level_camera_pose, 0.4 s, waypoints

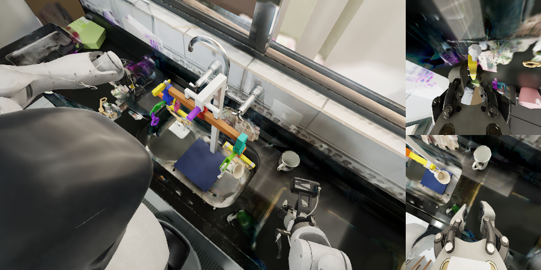R 274 726 125, 14 77 63, 97 1 -23, 27. L -351 851 717, 3 89 46, -81 29 -51, 14. Camera 931, 0 89 45, 100 0 0
R568681281514577563597501477027 L412713429503589546419529449014

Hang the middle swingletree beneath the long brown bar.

R568681281514577563597501477028 L413700417530587540432548445000
